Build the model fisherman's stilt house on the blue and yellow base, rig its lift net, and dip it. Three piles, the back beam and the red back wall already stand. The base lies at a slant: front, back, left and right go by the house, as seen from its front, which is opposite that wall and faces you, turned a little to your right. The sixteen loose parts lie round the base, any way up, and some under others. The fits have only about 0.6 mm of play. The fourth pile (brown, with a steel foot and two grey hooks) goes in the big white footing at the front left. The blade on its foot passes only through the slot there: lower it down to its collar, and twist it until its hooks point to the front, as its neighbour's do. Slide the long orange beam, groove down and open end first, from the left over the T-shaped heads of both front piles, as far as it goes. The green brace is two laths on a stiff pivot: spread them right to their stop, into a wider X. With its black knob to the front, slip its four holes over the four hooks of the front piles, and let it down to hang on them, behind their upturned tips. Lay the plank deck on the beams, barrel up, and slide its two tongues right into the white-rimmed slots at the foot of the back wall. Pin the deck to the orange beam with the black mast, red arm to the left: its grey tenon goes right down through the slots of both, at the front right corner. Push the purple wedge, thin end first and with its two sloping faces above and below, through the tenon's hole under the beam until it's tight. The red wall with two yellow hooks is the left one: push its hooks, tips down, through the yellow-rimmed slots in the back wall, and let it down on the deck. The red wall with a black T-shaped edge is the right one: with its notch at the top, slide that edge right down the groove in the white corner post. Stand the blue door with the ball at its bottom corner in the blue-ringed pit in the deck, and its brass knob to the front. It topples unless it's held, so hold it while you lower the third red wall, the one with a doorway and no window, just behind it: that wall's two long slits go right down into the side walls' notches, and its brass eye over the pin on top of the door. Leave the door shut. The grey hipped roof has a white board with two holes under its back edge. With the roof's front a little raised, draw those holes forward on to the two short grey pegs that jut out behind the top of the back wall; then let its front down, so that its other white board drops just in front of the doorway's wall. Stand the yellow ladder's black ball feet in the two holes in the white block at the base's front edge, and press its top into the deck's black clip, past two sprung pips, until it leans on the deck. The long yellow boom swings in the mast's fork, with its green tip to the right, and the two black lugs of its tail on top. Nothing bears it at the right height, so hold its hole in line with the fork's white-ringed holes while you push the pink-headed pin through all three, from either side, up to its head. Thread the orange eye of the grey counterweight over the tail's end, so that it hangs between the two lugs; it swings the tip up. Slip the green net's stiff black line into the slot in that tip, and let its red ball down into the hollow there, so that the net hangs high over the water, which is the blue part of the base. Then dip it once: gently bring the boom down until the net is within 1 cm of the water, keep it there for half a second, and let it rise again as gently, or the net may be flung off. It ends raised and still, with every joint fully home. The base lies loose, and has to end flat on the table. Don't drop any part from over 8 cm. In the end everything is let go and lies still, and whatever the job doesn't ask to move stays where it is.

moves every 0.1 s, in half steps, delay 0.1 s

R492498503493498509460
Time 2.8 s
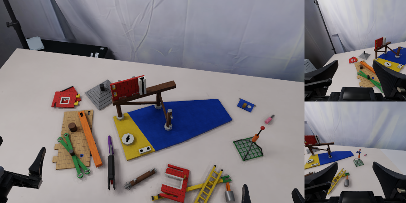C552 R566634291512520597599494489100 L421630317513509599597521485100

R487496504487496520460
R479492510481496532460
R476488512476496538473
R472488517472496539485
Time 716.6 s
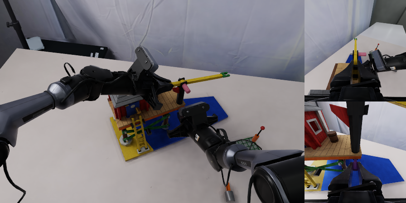C552 R524660360468544584593500536013 L515625360583543536540500408009

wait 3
R496500501
hold
hold
L503498495498500502492
L509498492495502507492
L507496495494500511492
L508496497494500513492
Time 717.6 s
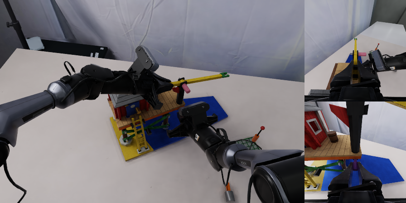C552 R524660360468544584593500536013 L514625360582545536540500408009

L508496497494500513492
L508496497494502511492
L508496497494502511492
L508496499494502511492
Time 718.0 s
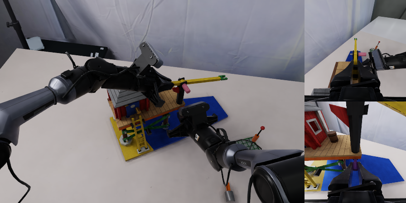C552 R524660361468544584593500536013 L515624361578552535540501408009

L510496498494500511492
L510498498494500511492
L510498496494500511492
L510498496494500511492
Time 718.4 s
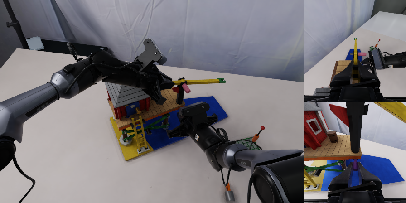C552 R524660361468544584593500536013 L515624361575558533540501408009

L510500496495500509492
L510502496
L510502496
L510502496
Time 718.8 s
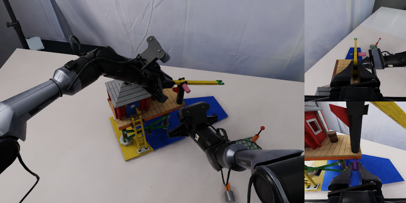C552 R524660361468544584593500536013 L515623361572562532540501408009

L510502496
L508502497
L505502495
L505502495
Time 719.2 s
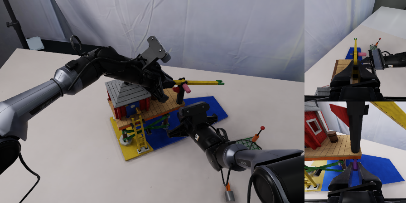C552 R524660361468544584593500536013 L516623361572562532540501408009

L505502495
L504502497
L504502497
L504500497
L504502497
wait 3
L502500498500502498514
L502500498500502498513
L502500498498500500509
L491500508
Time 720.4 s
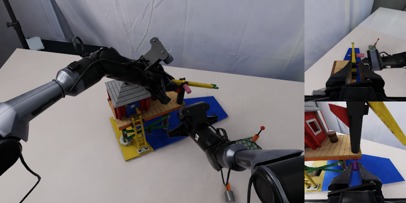C552 R524660361468544584593501536013 L517623359573562530539500408020

L491500508
L491500508
L491500508
L493500507
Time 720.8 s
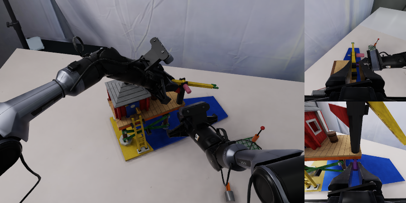C552 R524660361468544584593501536013 L517624359572562530539500408020

L470484501
L449468496
L437456488502496500500
L435446485
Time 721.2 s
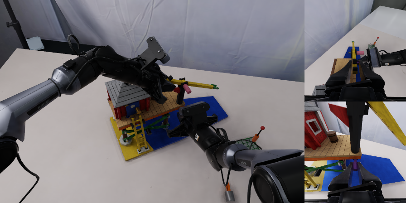C552 R524660361468544584593501536013 L514622358572563529539498408020

L455458487
L475476494
L486490500
L490496502
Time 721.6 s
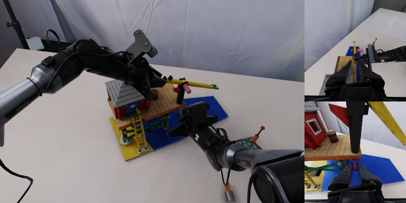C552 R524660361468544584593501536013 L508616357572562530540499408020

L490496502
L490494502
L492492503
L495492505
